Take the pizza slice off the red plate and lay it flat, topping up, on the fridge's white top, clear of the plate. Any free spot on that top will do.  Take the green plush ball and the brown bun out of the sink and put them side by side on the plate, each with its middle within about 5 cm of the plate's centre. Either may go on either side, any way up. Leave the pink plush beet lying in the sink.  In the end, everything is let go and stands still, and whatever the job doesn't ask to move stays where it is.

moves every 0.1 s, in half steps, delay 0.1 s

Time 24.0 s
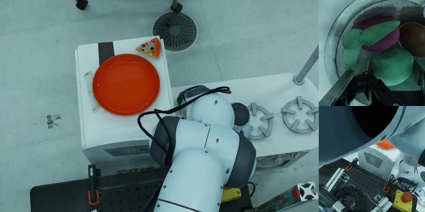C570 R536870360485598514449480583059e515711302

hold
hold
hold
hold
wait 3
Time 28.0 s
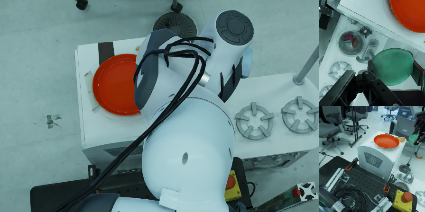C570 R509744357485598515444479580059e495619250

R337490487497512500490
R342492494499512498490
R344492497500512500490
R366500501502512499490
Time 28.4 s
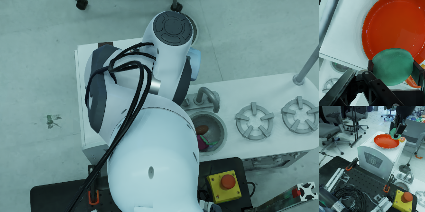C570 R482744354484598514444480581059e491618246

R387510506502512499490
R431536509502510499490
R463560514499510498490
R492576516499510498490
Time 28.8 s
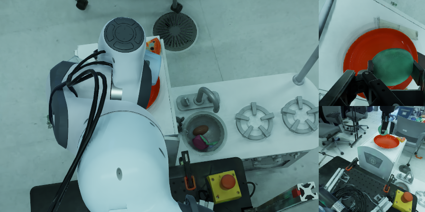C570 R464745353484598515444479580059e488618247

R500582517497512500490
R500568517498510501490
R499552516500508503490
R499536516500506503490
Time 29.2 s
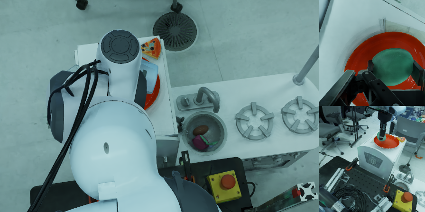C570 R463757352486598514446480582059e485621253

R500526514500506503490
R500516514500506503490
R500510517501506502490
R500506517501506502490
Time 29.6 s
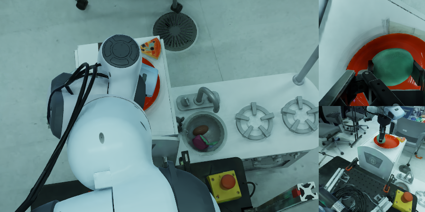C570 R463759352486598514446480582059e484622256

R499506516500506503490
R500506514500506503490
R500506514500506503490
R500504514
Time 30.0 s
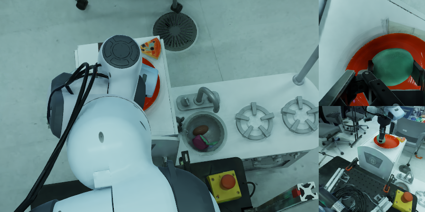C570 R463760352486598515447480582059e483622256

R500502514
R500500514
R500500510
R502500506
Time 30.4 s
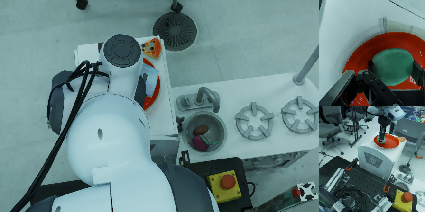C570 R463760354485598515449479583059e483622257

hold
hold
R498498497
R498498497
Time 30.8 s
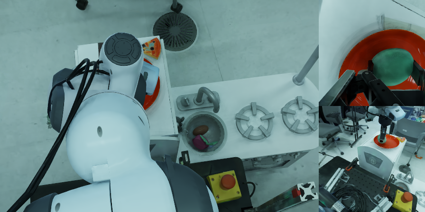C570 R464760355486598515448479583059e483623258

R498498497
R499498496
hold
hold
hold
hold
R499500496
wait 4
R499498498500500500521
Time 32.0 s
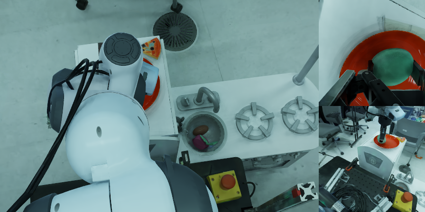C570 R463760354486598515448480583059e483623258

R499498498500500500521
R500498500500500500521
R500498500500500500515
R500498500500500500506
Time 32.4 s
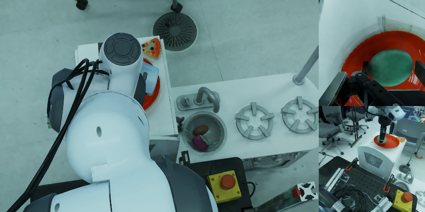C570 R463760354485598515448480583080e483623258

hold
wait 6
R504482492
R508466487
R521438488502498499500
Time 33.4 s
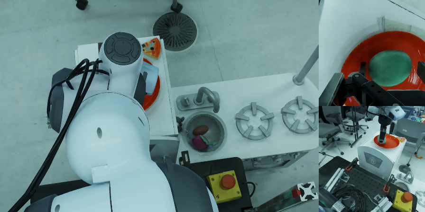C570 R463759354485598514448480583079e483622257

R532416490502494499500
R573426503504488499477
R609444516507480500477
R649480527509472499480
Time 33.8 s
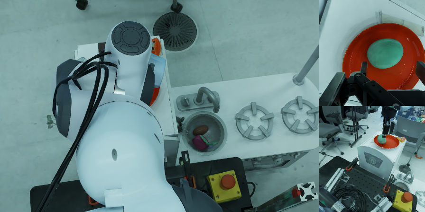C570 R468749355484597515445478581071e487620251

R670508537509470499490
R673524545510468500500
R672534553510468500500
R668552558510466500500
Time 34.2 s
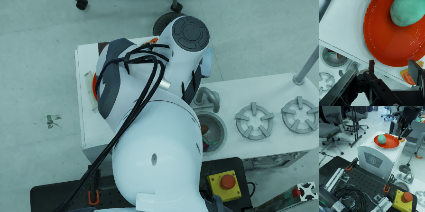C570 R493746358480596518435473571056e492620251

R667566564509464499500
R655600560509460499500
R642630556510458498500
R609666543510458498500
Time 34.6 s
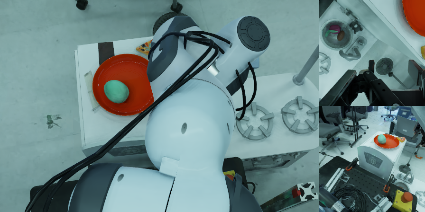C570 R517752363476595520424469557056e496624262

R577690534509460499500
R545706522509462499500
R526710516509466499500
R521712512512468496500
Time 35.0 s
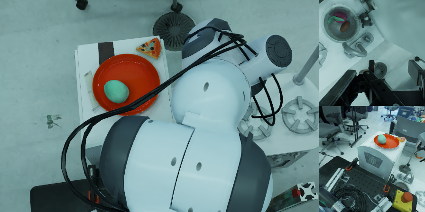C570 R528775365470594519415465538056e502637278

R520710508512470496500
R521706502509480496500
R523702498508488494500
R521682495505496494500
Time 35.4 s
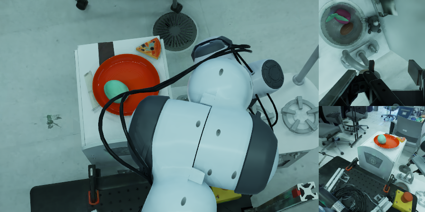C570 R528802364466592517410462523056e509652291

R517662493505500494500
R514626492504502495500
R513598491503502493500
R515566497503504493500
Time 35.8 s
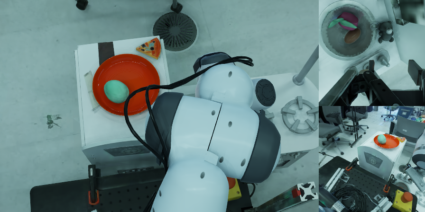C570 R528822361465592517410462521056e515666297

R516544498503504493500
R516532501503504493500
R516526498503504493500
R515528497503504493500
